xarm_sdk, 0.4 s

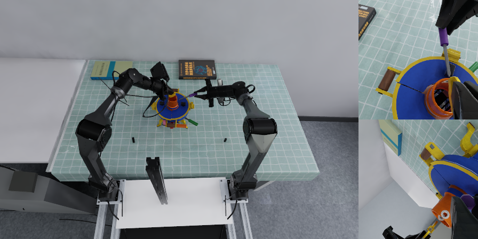R 425 -116 209, 29 82 -50, -69 -19 -70, 14. L 394 19 264, 22 -70 -68, -95 -30 -1, 3. Camera -194 -8 968, 52 -2 -85, -1 -100 2
right.set_servo_cartesian([425.4, -116.0, 208.7, -125.7, 30.2, -39.1])
right.set_gripper_position(122)
left.set_servo_cartesian([393.8, 19.0, 264.1, -179.4, -47.2, -73.2])
left.set_gripper_position(25)

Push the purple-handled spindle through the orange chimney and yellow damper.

right.set_servo_cartesian([425.1, -115.9, 209.0, -125.7, 30.2, -39.1])
right.set_gripper_position(0)
left.set_servo_cartesian([393.3, 16.4, 256.0, -180.3, -46.7, -73.2])
left.set_gripper_position(0)
